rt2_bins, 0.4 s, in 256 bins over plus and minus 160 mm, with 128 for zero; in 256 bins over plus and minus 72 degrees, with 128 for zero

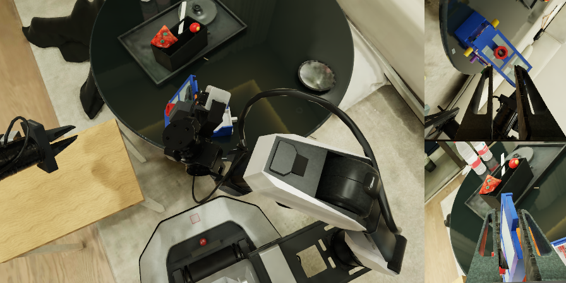R 453 -115 231, 94 -30 -17, -34 -79 -51, 17. L 475 171 207, 37 -74 -56, 60 -26 75, 21. Camera 157 -33 742, 31 -13 -94, -39 -92 0

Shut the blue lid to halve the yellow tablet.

0 128 127 127 128 128 128 212 128 128 128 128 128 128 204
